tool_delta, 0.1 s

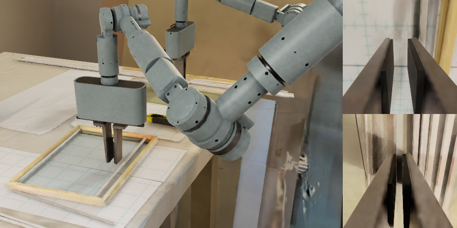R 28 555 1633, -1 100 1, 40 0 92, 5. L -128 541 1063, 1 100 1, 95 -1 -31, 12. Camera 573, 0 38 92, 100 0 0

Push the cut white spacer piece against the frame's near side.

R501497502501500500495 L500500505500500499499
